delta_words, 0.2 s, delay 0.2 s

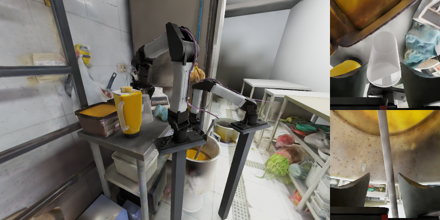R 315 584 829, 31 95 8, -43 6 90, 62. L -126 196 692, -19 94 28, 80 -1 60, 66. Camera 929, 0 36 93, 100 0 0

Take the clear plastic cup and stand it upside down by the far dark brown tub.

R right 8 down 7 away 2 tipnear 2 ccw 8 tipright 4 close 1 L left 2 down 2 near 1 tipnear 1 close 41
